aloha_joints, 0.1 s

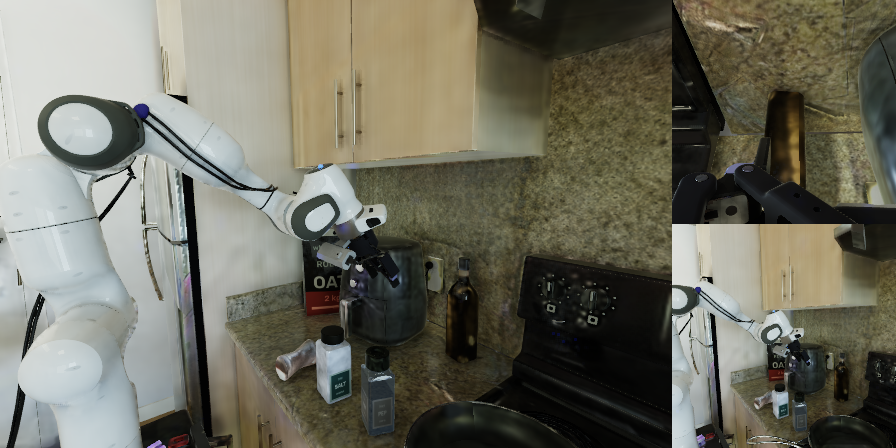R joints -17 -9 8 -133 1 157 -2, 608 -102 267, 52 -10 -85, 17 98 0, 89. Camera 25 -647 530, 61 78 -14, 79 -62 -2
[-0.301, -0.149, 0.137, -2.323, 0.022, 2.744, -0.039, 1.00]

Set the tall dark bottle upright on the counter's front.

[-0.313, -0.014, 0.135, -2.186, 0.002, 2.784, -0.032, 1.00]
